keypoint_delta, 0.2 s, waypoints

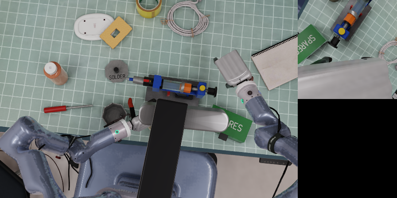R 241 1186 303, -19 98 6, -44 -14 89, 70, tips -14 49 150, -28 132 147, -27 76 81, -46 82 80, -64 89 75. L -8 1291 227, -2 70 71, 100 4 -1, 95, tips 13 34 146, 26 147 144, 26 80 79, 43 82 74, 61 89 69. Camera 1386, 0 98 18, 100 0 0

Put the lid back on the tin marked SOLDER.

R500500500498499504502500496t500499500i500501500 L477446512486513480532533469t500510501i501491501
